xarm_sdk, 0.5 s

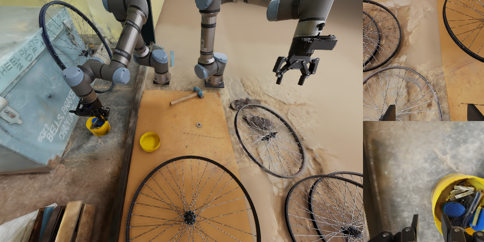R 545 -492 133, 0 0 -100, 1 -100 0, 32. L 534 405 447, 47 2 -88, 1 -100 -1, 88. Camera 1025 -19 831, -58 -1 -81, -6 100 3
right.set_servo_cartesian([544.9, -492.2, 133.4, -179.9, 0.0, 0.3])
right.set_gripper_position(315)
left.set_servo_cartesian([534.2, 405.3, 446.6, -179.1, -28.3, 0.3])
left.set_gripper_position(850)

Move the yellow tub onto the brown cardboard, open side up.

right.set_servo_cartesian([543.2, -498.0, 123.2, -179.9, 0.0, 0.3])
right.set_gripper_position(308)
left.set_servo_cartesian([534.3, 405.4, 446.6, -179.1, -28.3, 0.2])
